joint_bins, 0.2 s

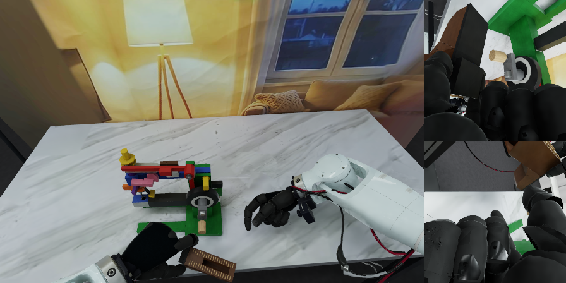R joints -54 -42 34 -80 32 12 57, 346 -111 139, -47 88 9, -31 -25 92, 35, tips 10 -121 206, 23 -155 203, -1 -111 118, 8 -116 107, 22 -114 97. L joints -56 44 107 -134 76 -5 -4, 271 61 165, -3 -57 -82, 92 -34 21, 36, tips -17 133 200, -7 168 193, -10 125 107, -2 127 93, 8 125 80. Camera 77 -4 704, 72 -1 -70, -4 -100 -2

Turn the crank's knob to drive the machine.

123 126 130 130 137 132 125 100 128 128 128 128 128 128 128 128 128 128 128 128 128 128 128 138 119 108 134 109 123 138 0 128 128 128 128 128 128 128 128 128 128 128 128 128 128 128
